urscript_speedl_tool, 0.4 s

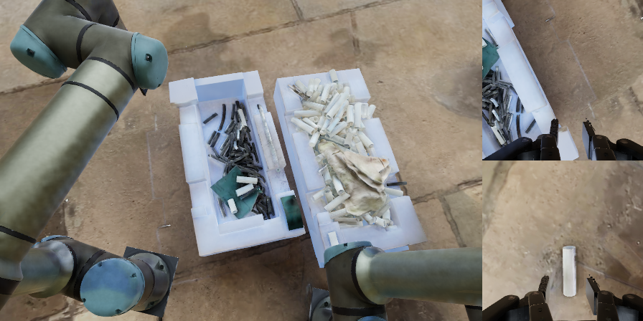R 640 968 -9, 0 100 0, -82 0 -58, 44. L -266 620 425, -1 100 -1, -96 0 27, 30. Camera 1056, 0 94 34, 100 0 0

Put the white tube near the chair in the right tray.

speedl(in_tool([-0.001, 0.001, 0.041, 0.00, 0.00, 0.00]), a=5) # right
rq_move(126) # right
speedl(in_tool([0.051, 0.123, -0.030, 0.00, -0.02, -0.07]), a=5) # left
rq_move(171) # left
